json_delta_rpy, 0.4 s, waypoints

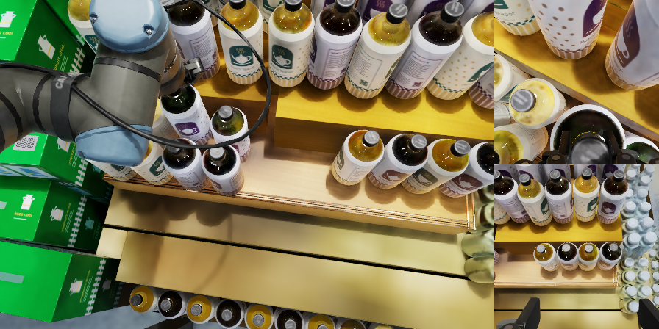R 380 -365 703, 48 1 -88, 0 -100 -2, 87. L 590 184 388, 29 17 -94, 50 -87 0, 32. Camera 271 -47 953, 31 11 -95, 15 -99 -6

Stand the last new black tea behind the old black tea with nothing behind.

{"left": {"position": {"x": -0.2, "y": 0.0, "z": -30.6}, "rotation": {"roll": 0.0, "pitch": 0.2, "yaw": 0.0}, "grip": 0.00}}
